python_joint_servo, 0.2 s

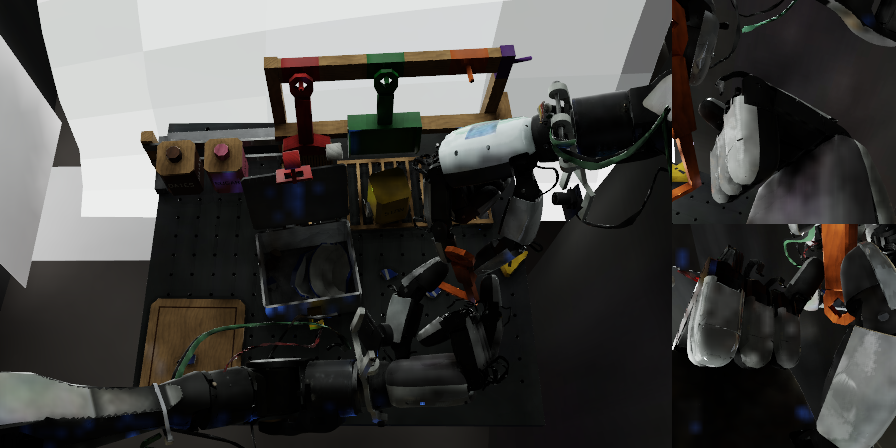R joints 7 -66 96 -117 71 79, 396 -139 232, -88 44 -16, -47 -87 16, 15, tips 52 99 72, 53 58 77, 28 80 14, 41 79 -2, 54 79 -14. L joints 36 -89 64 40 -46 154, 389 -143 191, 83 -50 -24, -46 -86 20, 35, tips 39 -104 75, 39 -43 77, 23 -73 15, 37 -72 0, 53 -72 -12. Camera 147 -12 851, 43 0 -90, -4 -100 -2
right.servo_j([0.118, -1.159, 1.673, -2.035, 1.232, 1.378])
right.gripper.move(0.015)
right.move_thumb(0.052, 0.099, 0.072)
right.move_index(0.053, 0.058, 0.077)
right.move_middle(0.028, 0.080, 0.014)
right.move_ring(0.041, 0.079, -0.002)
right.move_little(0.054, 0.079, -0.014)
left.servo_j([0.624, -1.560, 1.114, 0.699, -0.801, 2.696])
left.gripper.move(0.035)
left.move_thumb(0.039, -0.104, 0.075)
left.move_index(0.039, -0.043, 0.077)
left.move_middle(0.023, -0.073, 0.015)
left.move_ring(0.037, -0.072, 0.000)
left.move_little(0.053, -0.072, -0.012)

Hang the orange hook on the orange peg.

right.gripper.move(0.000)
left.servo_j([0.621, -1.563, 1.117, 0.701, -0.802, 2.692])
left.gripper.move(0.032)
left.move_thumb(0.039, -0.105, 0.075)
left.move_index(0.039, -0.042, 0.077)
